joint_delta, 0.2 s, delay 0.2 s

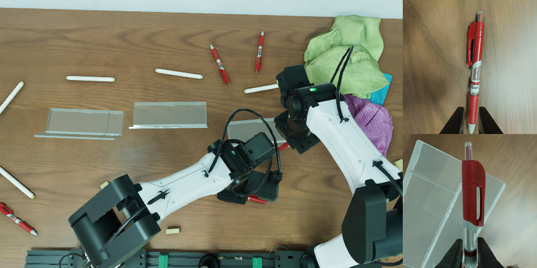R joints 14 99 72 -64 10 70, 304 -207 112, 3 -17 -98, -84 -54 7, 11. L joints -57 106 70 -44 12 46, 183 -71 74, -5 -25 -97, -98 20 0, 12. Camera 37 40 930, 32 -2 -95, 1 -100 2

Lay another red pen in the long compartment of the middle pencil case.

R500500500500500500489 L501507492509501500499
